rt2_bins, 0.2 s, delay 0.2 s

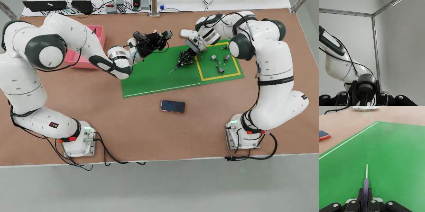R 465 -156 17, -52 73 -45, 82 58 0, 10. L 423 -45 367, 14 -83 54, -10 53 84, 32. Camera -174 26 1018, 31 -2 -95, -4 -100 1

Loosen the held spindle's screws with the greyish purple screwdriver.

0 128 128 128 128 128 128 254 127 129 129 129 127 129 255
